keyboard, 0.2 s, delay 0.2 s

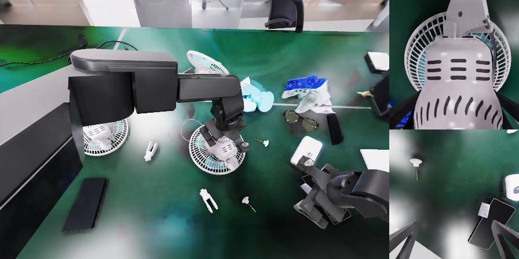R 300 498 86, -15 98 15, 71 0 70, 99. L 81 527 277, 0 100 -1, -86 0 -51, 87. Base. Camera 633, -1 86 51, 100 1 0

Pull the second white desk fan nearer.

L> x35
